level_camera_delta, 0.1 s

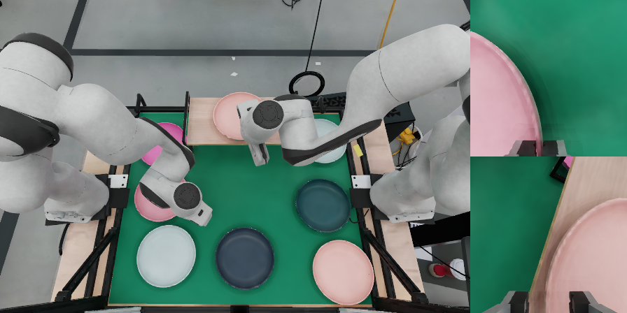R 45 813 426, -11 95 28, -31 -31 90, 30. L -186 967 227, -22 97 12, 83 25 -49, 5. Camera 1007, 0 92 40, 100 0 0

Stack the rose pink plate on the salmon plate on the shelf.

R512427479500500498499 L495436503501501501495
